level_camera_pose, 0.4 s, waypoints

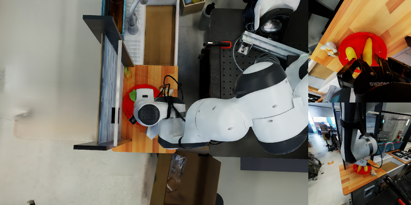R -56 1247 81, -12 99 12, -70 0 -71, 48. Camera 1275, 0 100 9, 100 0 0
R486812270488599512430500429048

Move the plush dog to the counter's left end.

R491801271490599510435501424047
